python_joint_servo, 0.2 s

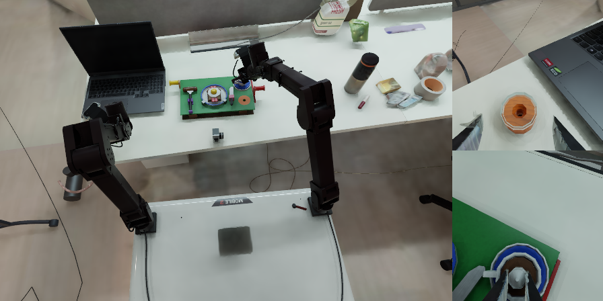R joints 17 128 106 -24 -3 -6, 567 -106 97, 63 28 -73, 42 -91 1, 16. L joints 10 101 46 18 -41 -27, 391 491 64, 45 74 -50, 85 -53 0, 65. Camera -198 31 886, 46 -3 -89, -10 -100 -2
right.servo_j([0.305, 2.229, 1.855, -0.414, -0.059, -0.104])
right.gripper.move(0.016)
left.servo_j([0.168, 1.771, 0.804, 0.307, -0.716, -0.468])
left.gripper.move(0.065)

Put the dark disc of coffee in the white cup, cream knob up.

right.servo_j([0.305, 2.239, 1.861, -0.416, -0.058, -0.110])
right.gripper.move(0.000)
left.gripper.move(0.066)
